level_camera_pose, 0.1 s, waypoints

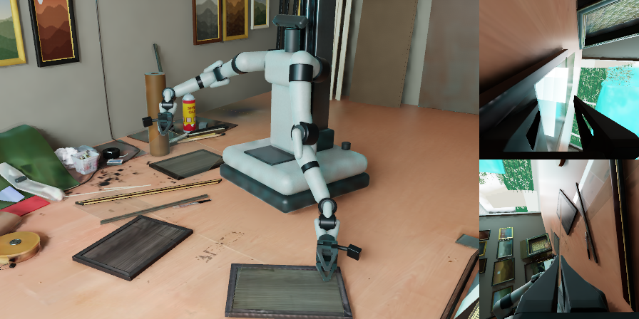R -345 622 2046, -2 34 -94, 1 94 34, 2. L 271 839 1262, -14 35 -93, -7 -94 -34, 50. Camera 883, 0 34 94, 100 0 0
R414655762498534406501594534002 L568710566486535407493406466050

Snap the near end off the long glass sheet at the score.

R414656762498534406501594534000 L566709565485534407494406466050
